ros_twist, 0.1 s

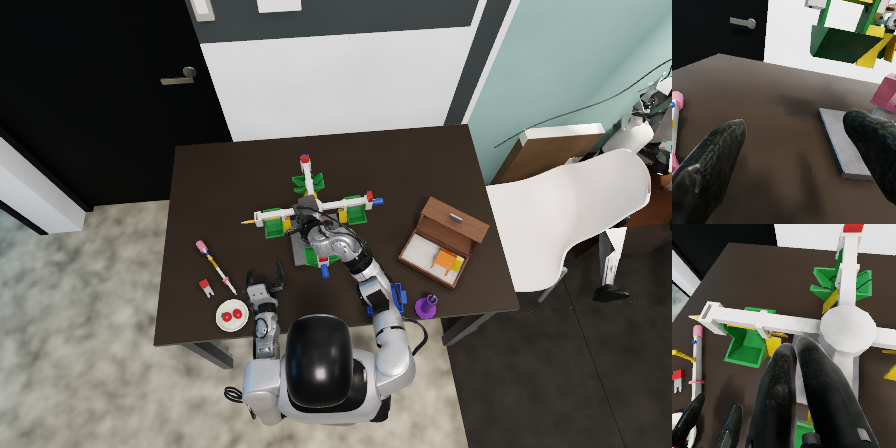R 404 59 248, 71 35 -61, 44 -90 0, 0. L 314 175 105, 99 12 -8, 13 -97 22, 71. Camera -102 -7 1198, 45 -2 -89, -4 -100 1

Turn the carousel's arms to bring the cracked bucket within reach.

right_twist: {linear: {x: 0.001, y: 0.002, z: -0.105}, angular: {x: 0.00, y: 0.00, z: 0.00}}
right_gripper: {position: 0.000}
left_twist: {linear: {x: 0.000, y: 0.000, z: 0.000}, angular: {x: 0.00, y: 0.00, z: 0.00}}
left_gripper: {position: 0.071}
